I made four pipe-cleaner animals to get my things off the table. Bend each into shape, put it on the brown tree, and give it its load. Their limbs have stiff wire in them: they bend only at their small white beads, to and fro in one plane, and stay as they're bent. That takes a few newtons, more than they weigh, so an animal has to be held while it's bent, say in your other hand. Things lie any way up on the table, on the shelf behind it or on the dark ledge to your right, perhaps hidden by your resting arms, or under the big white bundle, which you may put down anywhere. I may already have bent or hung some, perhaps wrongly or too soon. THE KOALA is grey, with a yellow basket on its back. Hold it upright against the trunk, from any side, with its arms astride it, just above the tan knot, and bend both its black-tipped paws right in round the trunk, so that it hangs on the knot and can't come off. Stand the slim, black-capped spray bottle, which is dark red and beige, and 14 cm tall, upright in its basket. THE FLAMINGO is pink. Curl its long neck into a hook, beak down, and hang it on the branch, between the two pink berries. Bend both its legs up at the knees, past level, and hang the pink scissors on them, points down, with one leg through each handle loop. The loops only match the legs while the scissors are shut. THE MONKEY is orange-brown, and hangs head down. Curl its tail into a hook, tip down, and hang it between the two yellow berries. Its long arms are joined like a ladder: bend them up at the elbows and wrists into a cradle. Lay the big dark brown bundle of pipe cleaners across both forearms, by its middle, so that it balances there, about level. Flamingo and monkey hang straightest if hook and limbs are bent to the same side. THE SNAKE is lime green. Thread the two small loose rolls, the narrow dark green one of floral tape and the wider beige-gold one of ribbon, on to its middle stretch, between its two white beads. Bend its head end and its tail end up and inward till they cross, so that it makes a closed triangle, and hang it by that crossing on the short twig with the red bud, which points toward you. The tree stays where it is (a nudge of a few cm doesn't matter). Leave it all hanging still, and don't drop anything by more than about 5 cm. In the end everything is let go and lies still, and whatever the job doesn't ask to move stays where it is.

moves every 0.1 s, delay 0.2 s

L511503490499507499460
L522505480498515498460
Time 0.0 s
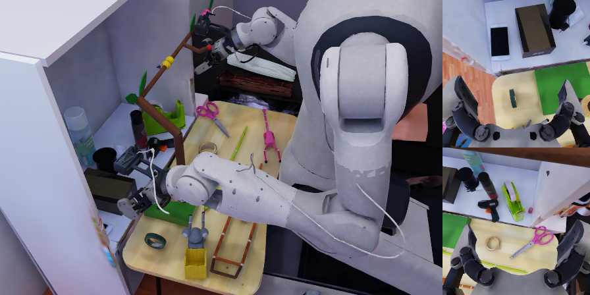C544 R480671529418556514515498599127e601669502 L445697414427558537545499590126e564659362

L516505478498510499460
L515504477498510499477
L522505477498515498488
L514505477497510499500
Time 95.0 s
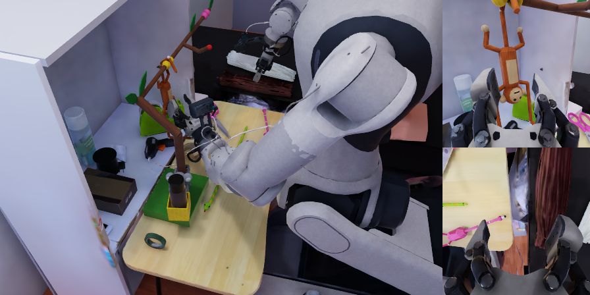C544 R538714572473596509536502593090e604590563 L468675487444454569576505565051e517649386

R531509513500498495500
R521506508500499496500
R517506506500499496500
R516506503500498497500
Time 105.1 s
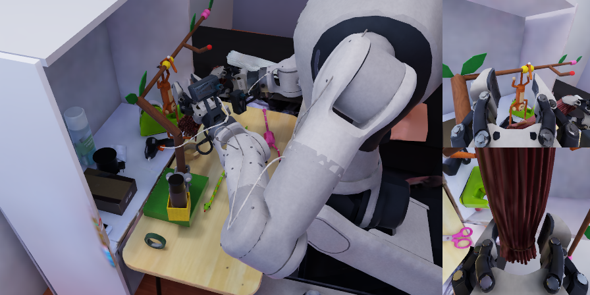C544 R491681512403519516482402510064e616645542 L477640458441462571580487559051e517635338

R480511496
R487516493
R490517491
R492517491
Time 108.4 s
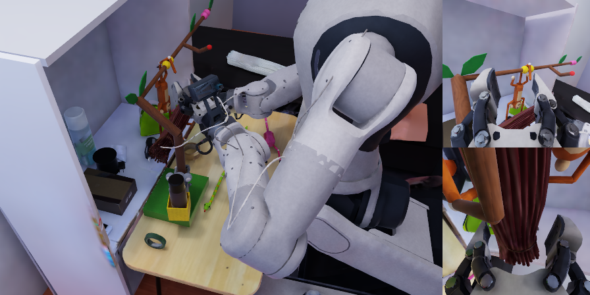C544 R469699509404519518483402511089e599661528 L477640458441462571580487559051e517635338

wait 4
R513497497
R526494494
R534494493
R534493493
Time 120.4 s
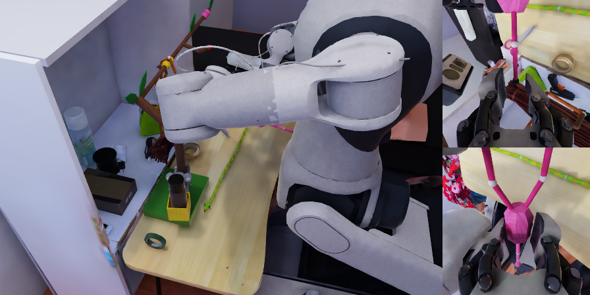C544 R528705492470579447501556583039e623641543 L502695496512576564470564430029e487608387

L504521515
L503513509500501499471
L502506502500501499471
L500502499500500500484
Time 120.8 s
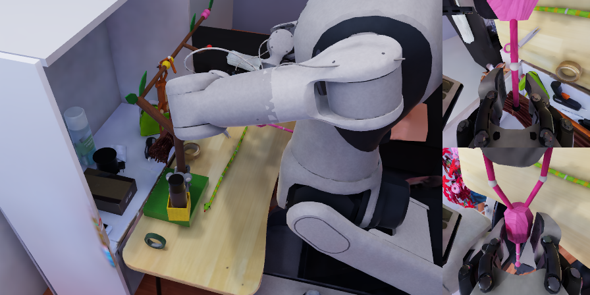C544 R528705492470579447501556583039e623641543 L504702502513576564470564430023e490612394

L501501499500500500493
L501501499500500500493
L501501499500500499493
L500503497500494494493
R501500500 L500505496500488488493
R501500501499500500490 L500506495500485486493
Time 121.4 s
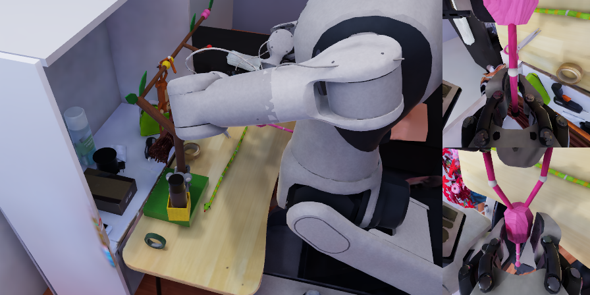C544 R528705492470579447501556583039e623641543 L504703502514575564471565430008e490614394

L499505495500485486493
L500505495500485486493
R500499501 L500505495500485486493
R500499501499500500490 L502505495501486486493
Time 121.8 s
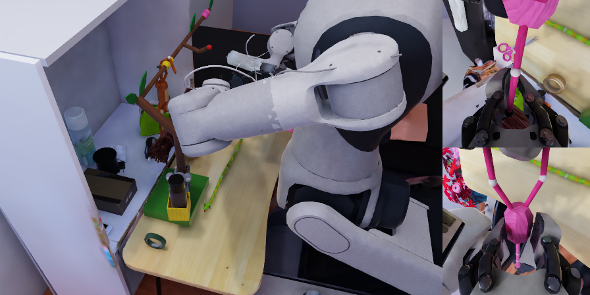C544 R528705492470579447501556583039e623640543 L504705500515573567499568427008e492619389

R500499501 L502505495501486486493
R501500502 L503505495500485486493
L504504496500485486493e511520485
L505504496501485486493e512521485
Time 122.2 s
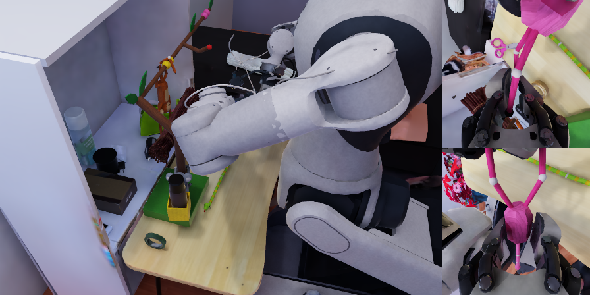C544 R528705492470579446501557582038e623640543 L505707498514570570527566430008e494625384

R501500501499500500490 L505504496501485486493
L506504496500486486493
R500500501 L507504496500486486493
R500500501 L507503497501485486493
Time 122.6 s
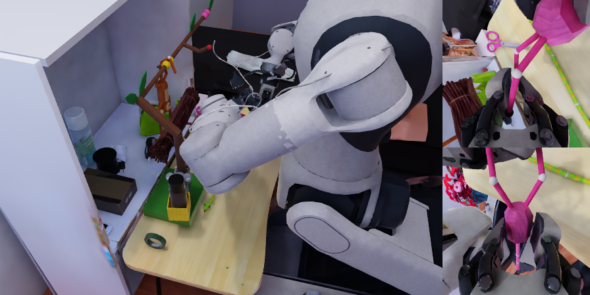C544 R529705493470578445501557582038e624640543 L507709496512567573553558438008e499632379

R501500501499500500490 L508503497501485486493
R501500501 L509503497501486486493
R501500501 L509502498501486486493
R501500501499500500490 L510502498501485486493
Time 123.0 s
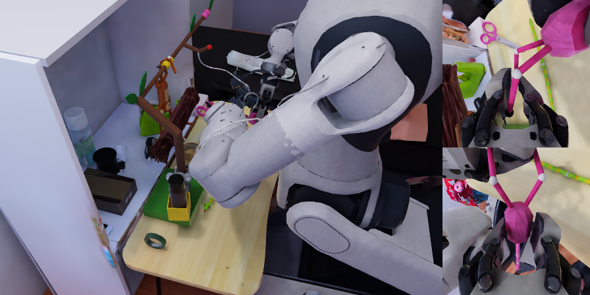C544 R529705493471578445501558581038e624640543 L509711495509565576575546453008e503638375

R501500501 L510501498500485487493
R501500501 L511501498500486486493
L511500499501486486493
R501500502499500500490 L511500500501486486493e521516493
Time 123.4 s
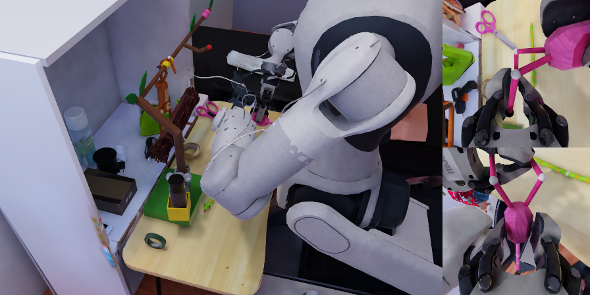C544 R529705493471578444501559581038e624639543 L512712494504563577591530471008e509643372

R501500501 L512500500501486486493e522516494
R501500502 L511500501501486487493
R501500502 L511499502501488488493
L509499502501491491493
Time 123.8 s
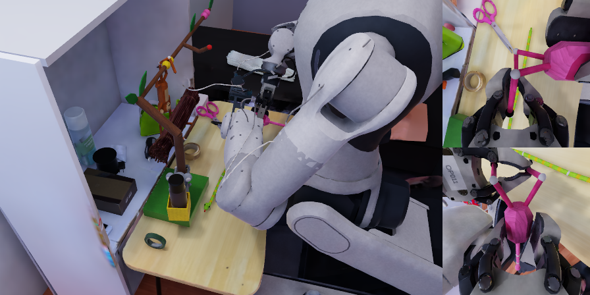C544 R530705493471577443501560580038e624639543 L515712494499562578599512491007e516648370

R501500501499500500490 L509499502501491491493
L510498502500489490493
L509498502500491491493
L506498502501496495493
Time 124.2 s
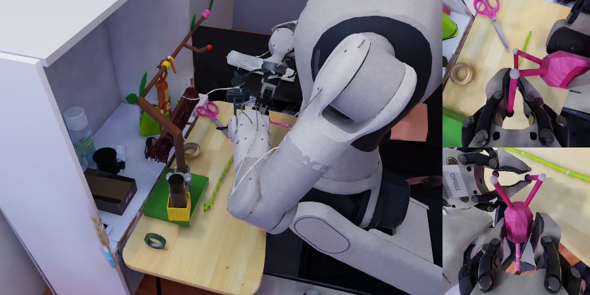C544 R530705493471577443501560580038e625639543 L517712494495562578600499507007e521651369

L504498502
L504498502501501499514
L504498502501501499512
L503498502500500500509
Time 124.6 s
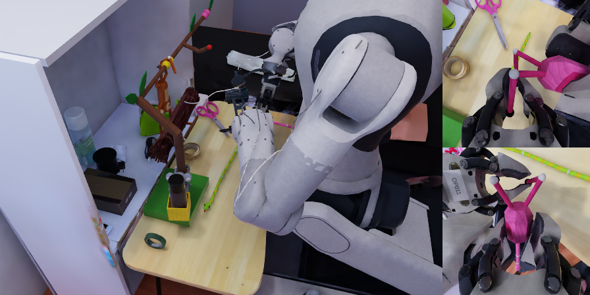C544 R530705494471577443501560580038e625639543 L519712494494563578599494513008e523653369

hold
hold
hold
hold
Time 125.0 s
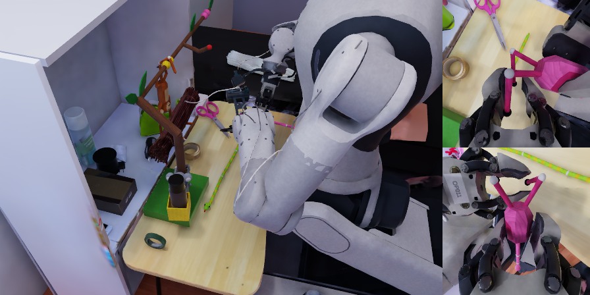C544 R530704494470576443501560580038e625639543 L519712495494563578599494513018e523653369

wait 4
L501491488
L502482477
R500502504 L501476471
L499477470
R499500502 L500478470
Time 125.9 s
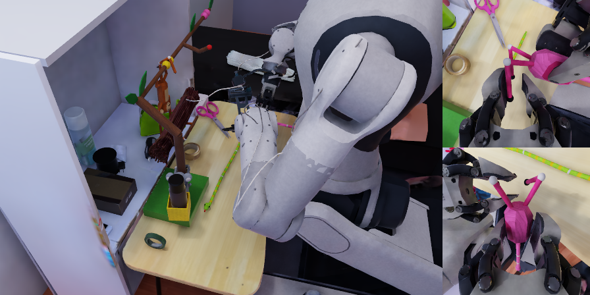C544 R530705493471576442501561580038e625639543 L521707489495562578599494512018e523651363

L499478470
R497493494497497505490 L491481470503496495511
R495486488494493510490 L484482469507493490511
R496488490495494508490 L483490475505493492508
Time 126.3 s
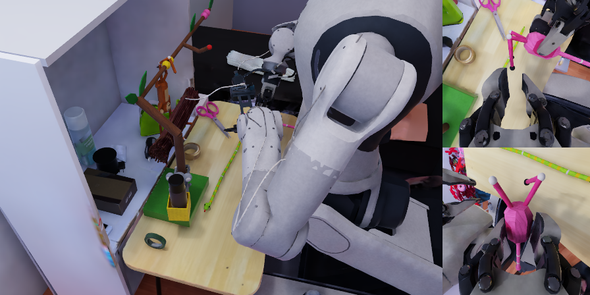C544 R530704493470576442500561579038e625639543 L522697478496561579599491512020e523647351

R496487490495495508490 L483490475505493492500e513489472
R494483486493494512490 L484486473508492489500e516486469
R496488490495496509490 L484492477505493493500
R497488490495495509490 L486492477505493493500
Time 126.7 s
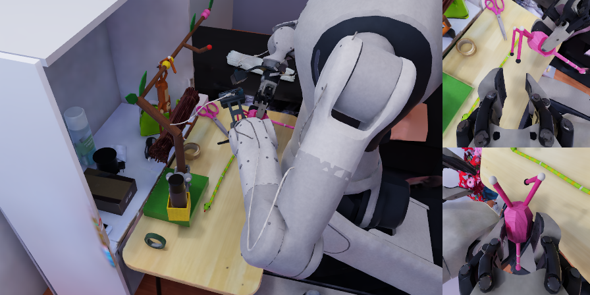C544 R528698489466566434483565574038e626639542 L518691469497554584595475519030e526642339

R494483486494493513490 L486487474509491489500
R493480484493494515490 L483489468510490488500
R493480484493494515490 L485490469510491488500
R494480484493494515490 L486490471510491488500
